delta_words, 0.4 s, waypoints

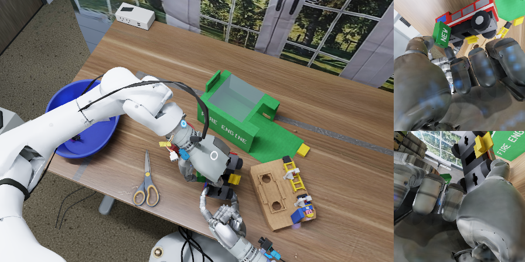R 70 888 268, 10 -14 99, 90 43 -3, 67, tips -66 -124 235, -63 -206 236, -23 -142 136, -2 -144 133, 17 -151 126. L 11 817 282, -12 98 17, 99 13 -8, 21, tips -76 148 218, -76 178 219, -45 148 126, -24 150 123, -4 157 116. Camera 1034, 0 89 46, 100 0 0

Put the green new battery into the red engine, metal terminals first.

R right 0 tipaway 0 close 43t500500500i500500500 L right 50 up 3 near 9 tipnear 6 ccw 1 tipleft 9 close 21t500500500i500500500l500500500
